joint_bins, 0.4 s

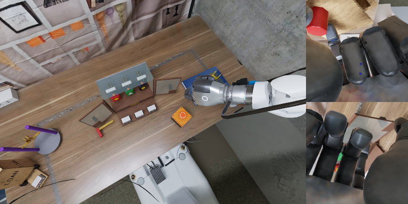R joints -59 -69 18 -130 -66 58 24, 482 -262 253, 65 -36 -67, -48 -88 -1, 42, tips -53 -133 240, -50 -187 240, -11 -127 172, 11 -127 167, 23 -134 139. L joints 59 59 -22 -79 16 -7 -37, 548 582 217, 15 -23 -96, 82 57 -1, 20, tips -69 150 219, -70 180 220, -32 148 128, -13 151 125, 2 166 111. Camera 351 12 776, 29 -16 -94, -47 -88 0

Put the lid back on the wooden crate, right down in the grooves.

128 128 128 128 128 128 128 116 128 128 128 128 128 128 128 128 128 128 128 128 128 128 128 128 124 127 138 126 119 132 0 128 128 128 128 128 128 128 128 128 128 128 128 128 128 128
